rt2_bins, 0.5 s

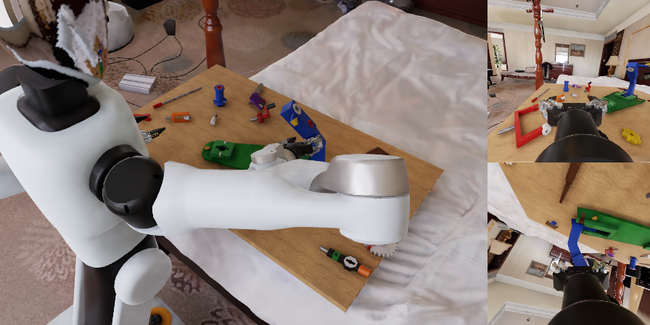R 543 -156 270, 90 28 -33, -39 85 -36, 71. L 340 286 198, 99 -3 -13, -2 -100 9, 101. Camera -198 -616 1003, 52 49 -70, 69 -72 0

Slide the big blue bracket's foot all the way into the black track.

0 131 111 120 145 156 158 209 128 128 128 128 128 128 0
